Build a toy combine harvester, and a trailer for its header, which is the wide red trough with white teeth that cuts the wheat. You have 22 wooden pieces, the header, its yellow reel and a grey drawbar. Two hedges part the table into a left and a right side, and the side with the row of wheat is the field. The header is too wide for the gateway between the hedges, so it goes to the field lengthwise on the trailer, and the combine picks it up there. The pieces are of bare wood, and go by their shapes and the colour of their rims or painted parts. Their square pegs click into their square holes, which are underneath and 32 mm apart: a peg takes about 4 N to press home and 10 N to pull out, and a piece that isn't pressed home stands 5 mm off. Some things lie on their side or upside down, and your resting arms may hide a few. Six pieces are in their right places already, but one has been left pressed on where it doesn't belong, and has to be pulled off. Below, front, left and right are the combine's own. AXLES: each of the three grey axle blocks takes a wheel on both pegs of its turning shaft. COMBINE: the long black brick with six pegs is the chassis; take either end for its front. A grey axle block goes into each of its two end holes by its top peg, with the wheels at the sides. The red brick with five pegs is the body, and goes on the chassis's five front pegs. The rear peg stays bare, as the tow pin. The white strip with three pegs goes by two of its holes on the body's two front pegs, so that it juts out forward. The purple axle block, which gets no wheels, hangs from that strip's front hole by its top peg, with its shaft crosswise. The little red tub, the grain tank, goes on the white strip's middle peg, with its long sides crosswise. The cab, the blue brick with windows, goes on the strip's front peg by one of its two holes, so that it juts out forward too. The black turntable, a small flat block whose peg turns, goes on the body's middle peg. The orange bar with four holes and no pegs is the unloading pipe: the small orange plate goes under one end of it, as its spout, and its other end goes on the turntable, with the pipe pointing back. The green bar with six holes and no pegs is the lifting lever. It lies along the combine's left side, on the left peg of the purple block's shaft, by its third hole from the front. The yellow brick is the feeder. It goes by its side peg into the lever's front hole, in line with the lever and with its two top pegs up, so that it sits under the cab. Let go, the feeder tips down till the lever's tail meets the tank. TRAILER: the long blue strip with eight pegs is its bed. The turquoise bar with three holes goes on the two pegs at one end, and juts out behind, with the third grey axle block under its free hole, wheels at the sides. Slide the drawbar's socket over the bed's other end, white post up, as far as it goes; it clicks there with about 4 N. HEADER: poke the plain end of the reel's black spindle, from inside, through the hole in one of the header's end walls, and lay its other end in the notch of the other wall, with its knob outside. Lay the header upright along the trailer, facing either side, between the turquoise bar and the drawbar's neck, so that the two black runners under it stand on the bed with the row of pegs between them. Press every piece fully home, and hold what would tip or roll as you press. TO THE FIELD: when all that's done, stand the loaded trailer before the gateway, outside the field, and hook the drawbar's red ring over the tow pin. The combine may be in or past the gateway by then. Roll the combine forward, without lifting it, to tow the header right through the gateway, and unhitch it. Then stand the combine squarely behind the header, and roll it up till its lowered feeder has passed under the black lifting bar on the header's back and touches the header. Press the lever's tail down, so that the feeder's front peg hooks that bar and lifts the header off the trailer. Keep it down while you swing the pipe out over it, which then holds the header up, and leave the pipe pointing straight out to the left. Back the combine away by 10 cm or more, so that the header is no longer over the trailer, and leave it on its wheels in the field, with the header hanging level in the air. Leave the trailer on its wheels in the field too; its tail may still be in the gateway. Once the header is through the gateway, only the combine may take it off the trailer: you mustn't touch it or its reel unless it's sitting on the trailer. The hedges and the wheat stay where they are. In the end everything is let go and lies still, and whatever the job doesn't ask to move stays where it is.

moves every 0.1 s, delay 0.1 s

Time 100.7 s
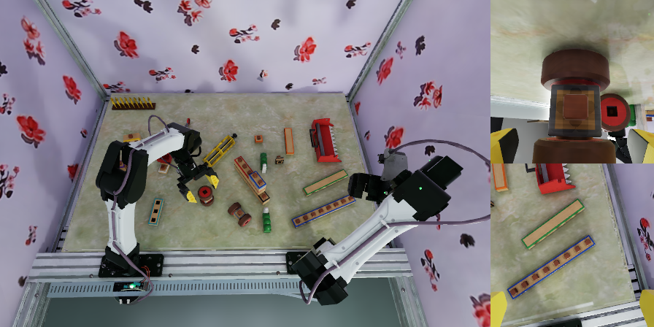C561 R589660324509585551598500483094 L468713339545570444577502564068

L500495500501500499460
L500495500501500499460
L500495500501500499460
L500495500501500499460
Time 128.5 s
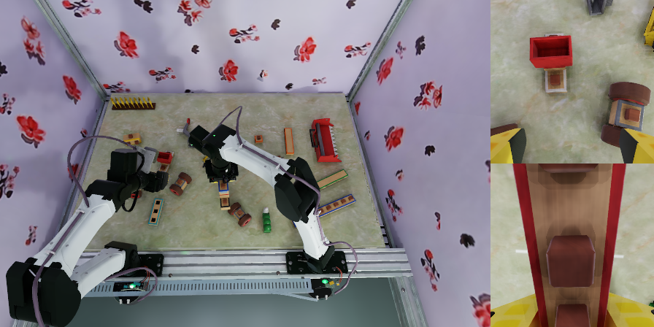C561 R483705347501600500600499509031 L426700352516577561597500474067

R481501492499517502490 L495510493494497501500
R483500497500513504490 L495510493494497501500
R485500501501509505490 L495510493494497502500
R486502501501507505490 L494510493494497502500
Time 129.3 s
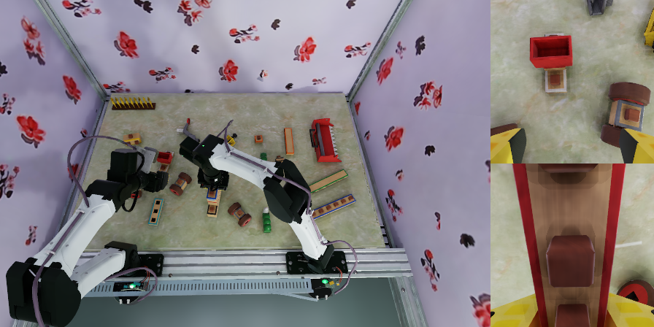C561 R477711344501600500599499488031 L426700352516577561597499475067

R493506497499502502490 L494510493494497502500
R493503497 L494510493494497502500
R494501497 L495510493494498502500
R495499497 L495510493494498502500
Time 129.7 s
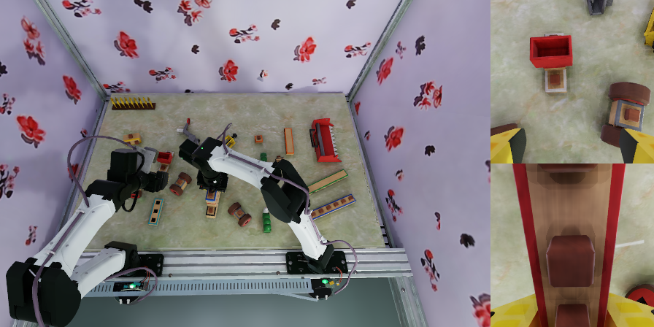C561 R476714344501600500599499487031 L426700352516577561597499475067

R496498497 L495510493494498502500
R496497497 L494510493494497502500
R496497497 L495510493494497502500
R496497497 L495509493495498501500
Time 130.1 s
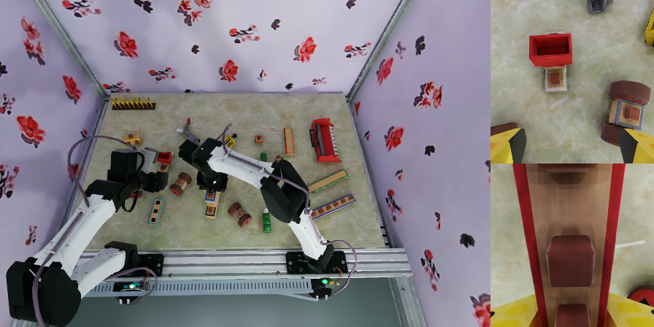C561 R476714344501600500599499486031 L425700352516578560597499475067

R496497497 L496508494496498501500
R496497497 L496507495496498501500
R496497497 L495507495496498502500
R496497498 L495507495496498501500
R497497499 L496507495496498501500
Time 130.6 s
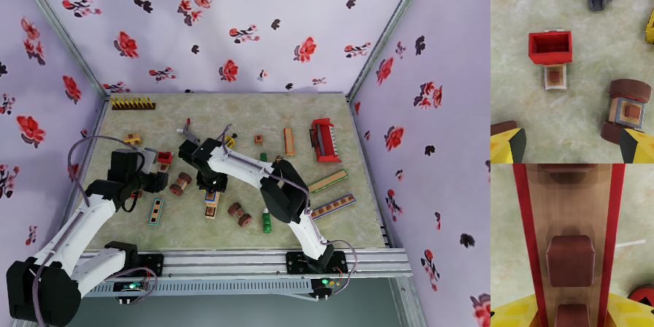C561 R475714343500600499599500486031 L425700352516578560597499475067

R498497500 L496507495496498501500
R498497500 L495507495496498502500
R498497501 L495507495496498502500
R498497501 L495507495496498501500
R498497501 L496507495496498501500
R498497501 L496507495496498501500
R498497501 L495507495496498502500
R498497501 L495507495496498501500
R498497501 L495507495496498501500
R499497501 L496507495496498501500
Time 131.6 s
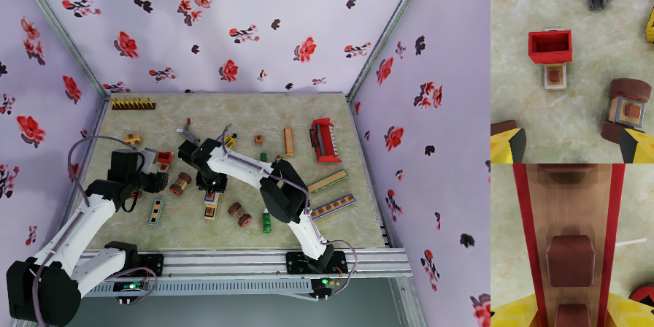C561 R475714343500600498599500486031 L425701351516578560597499475067

R500498500 L495507495496498502500
L495507495496498502500
L495507495496498502500
R501503499 L496507496497498501500
R501507499 L496507496497498501500
R501507499 L496507496497498501500
R501510499 L496507496497498501500
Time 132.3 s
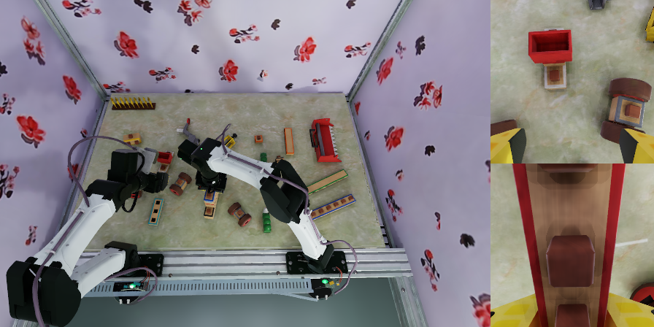C561 R474714343499600499599501486031 L425701351516579560597499475067

R501513498 L496507495496498501500
R502516498 L496507496497498501500
R502516498 L496507496497498501500
R502515499 L496506496497498501500
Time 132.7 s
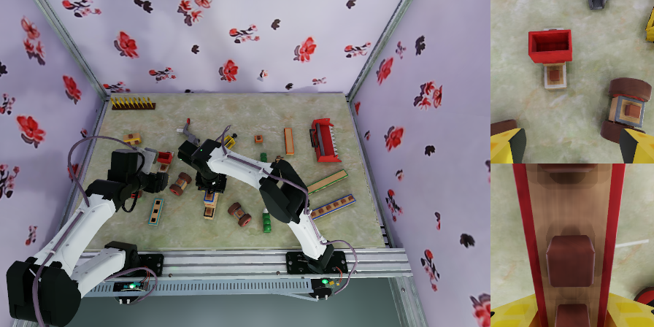C561 R474715343499600499599501486031 L425701351516579560597499475067

R501512499 L496506496497498501500
R501509499 L496506496497498501500
R502508498 L496506496497498501500
R503507498 L496506496497498501500
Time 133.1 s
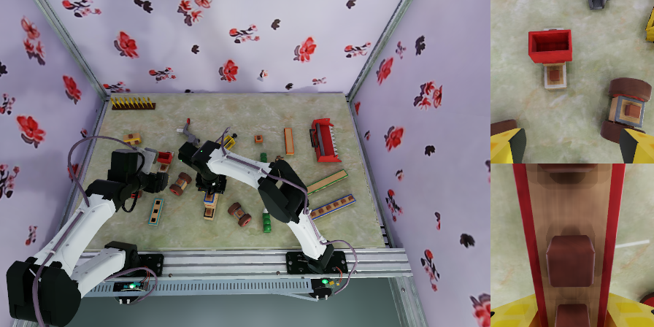C561 R474717343499600499599501486031 L425701351516579560597499475067

R503507498 L496506496497498501500
R503507498 L497506496497499501500
R503507498 L498505497
R503507498 L498504498
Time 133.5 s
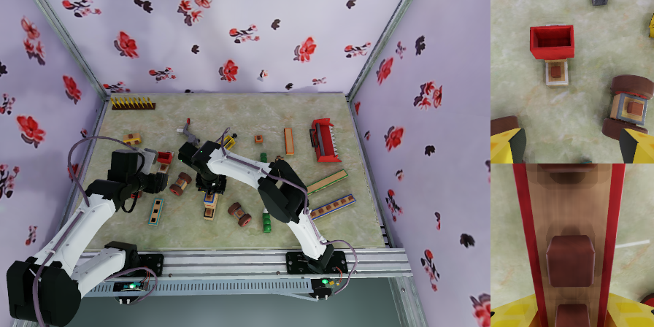C561 R474717343499600499599501486031 L425701351515580559597499476067

R503507498 L499503498
R503507498 L499503499
R502505498 L499503499
R501502500 L499502499
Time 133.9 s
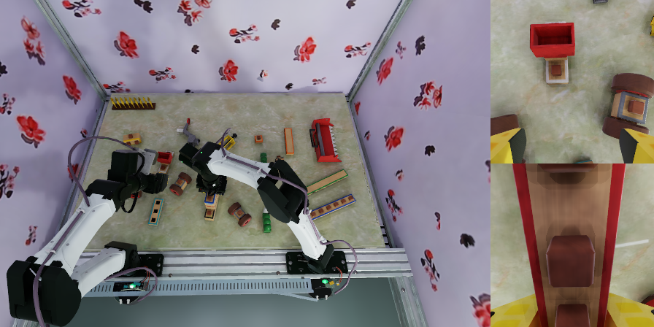C561 R474718343499600499599501486031 L425702351515580558597499476067

R501502500 L499502499
R501502500 L499502499
R501503499 L499502499
R501503499 L499502499
R501502499 L499502499
R501502500 L499502499
R501502500 L500502499
R501502500
R501502499
R500501500
R500499500
R500500500500500500518
R500499500500500500518
R500500500500500500515
hold
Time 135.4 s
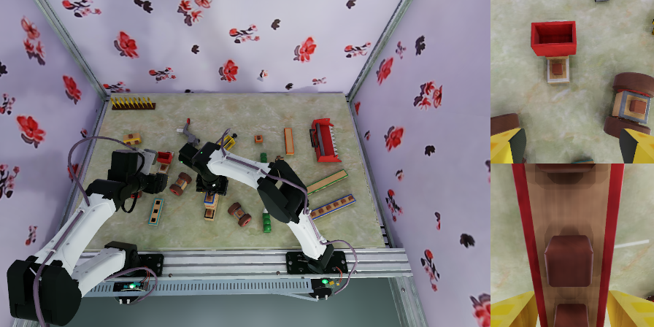C561 R474718343499600499599501486047 L424702350515580558597499477067

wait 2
R501492500
R501484500
R499471501500500501500
R498459502501500502500
R497451505503500503500
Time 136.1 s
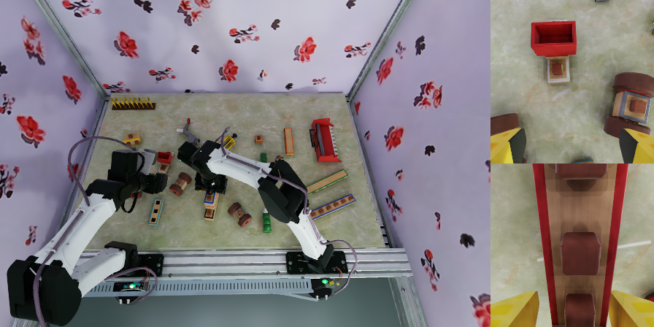C561 R472714344496600500599504486048 L424702350514580558597499477067

R498449506504500504500
R497447508505500506500
R500445509505500507500
R504443510506501507500
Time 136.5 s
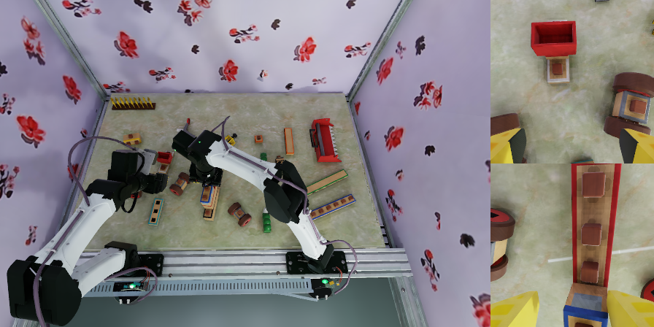C561 R469703347491599504599510486048 L424702350514580558597499477067

R507441510506500507500
R513439511507500507500
R519438514507501507500
R523438514508501507500
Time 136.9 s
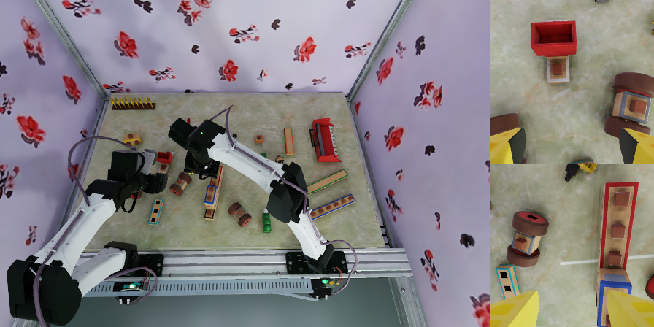C561 R466691350483598510598518487048 L424702350514580558597499477067

R528438514508500507500
R532439513509500506500
R534441513509500506500
R544441516510500505500 L510489497495500498491
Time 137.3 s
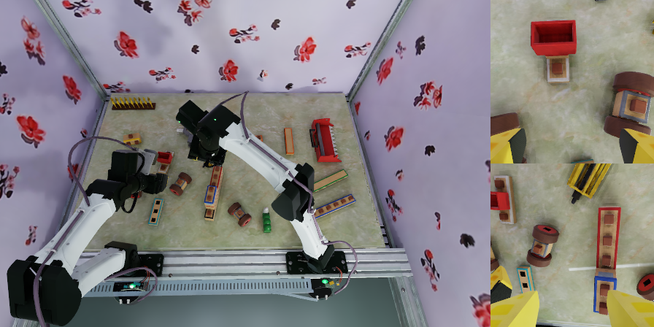C561 R472676356477596517596526486048 L424702350514580558597499477067

R553441518511500504500 L520477494491500497491
R557447516510500502500 L531470495487500496495
R556454513510500501500 L536467497487499496500
R552462509508499500500 L535476494484497497500
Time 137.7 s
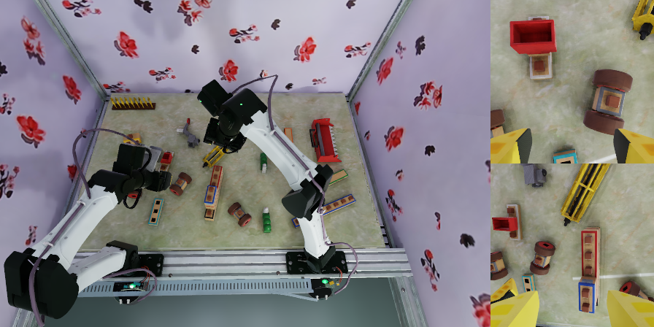C561 R484666362475594523595529485048 L431697350518585549596495474058

R552472507507499498500 L534484489482495499500
R554481506505500496500 L535485488481494500500
R554487504504500495500 L536485487482494501500
R552491502503499495500 L536488485483494503500
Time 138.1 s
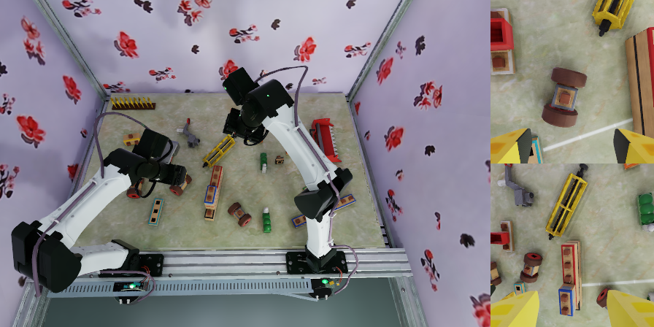C561 R498660366477594527595528484048 L445693348519592533596490475058

R552495500502499494500 L536491482483493505500
R550497500502499494500 L536492481483493507500
R547503498502499495500 L534495479484493508500
R544508497501499495500 L532498477485493510500
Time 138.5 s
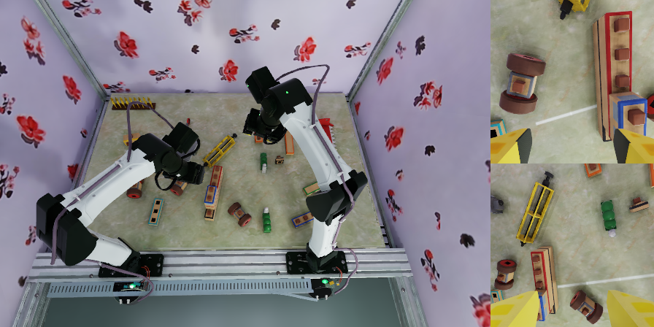C561 R513663367484596524596521481048 L459691345514597518597490478058

R541510497501498496500 L531500475486493511500
R534513499502498497500 L525505477488493511500
R528516499502498498500 L518509480491493510500
R522515498503498498500 L510510483493494509500
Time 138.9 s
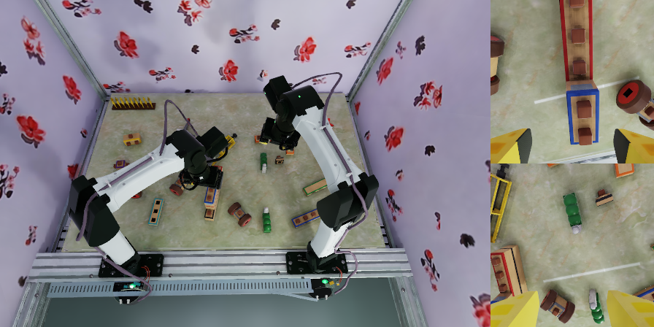C561 R526672364491598516597512478048 L472693339506600505598495481058

R517509501504498499500 L508506487495495507500
R513505502505498500500 L504500493497496505500
R510502503506499501500 L501496497498497503500
R509500502506499501500 L498495498499497503500
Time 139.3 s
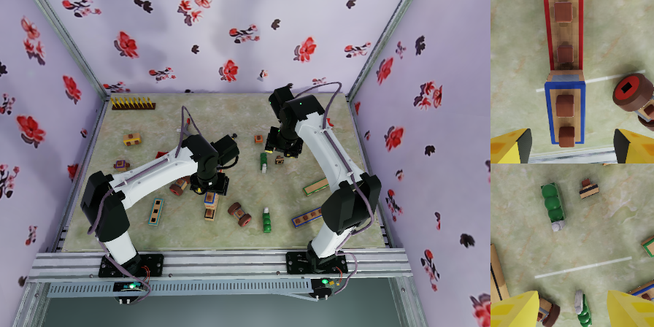C561 R530681362494599512597508479048 L475697335500600500599500484058

R507498502506499501500 L498495498499498502500
R507496503506499501500 L498496498
R507496502506499501500 L498496498
R507496502505500501500 L498496498
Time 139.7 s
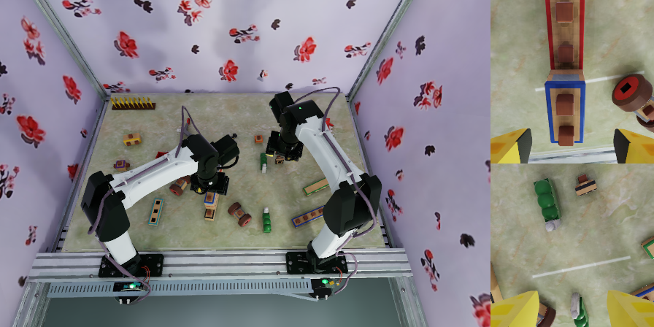C561 R531685361495599511598508479048 L475697335500600500599500485058

R507496502505500501500 L498496498
R507494503505500501500 L498496499
R507492503505500501500 L499498499
R506489503506500501500
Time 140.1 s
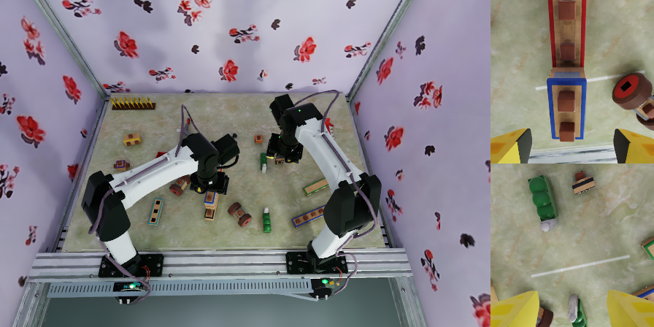C561 R532687361495599510597507479048 L475696335499600500599501486058

R506489503506499501500
R506489502506499501500
R506489502505499501500
R506488502505500501500
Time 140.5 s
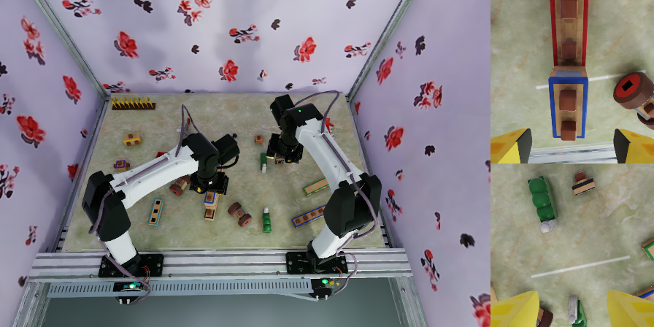C561 R532687361495599510598507479048 L475696335499600499599501486058

R505488502505500501500
R505488502505500501500
R505488502505500501500
R505488503505500501500
R505488502505500501500
R505489502505500501500
R504490502505500501500
R504491503504500501500
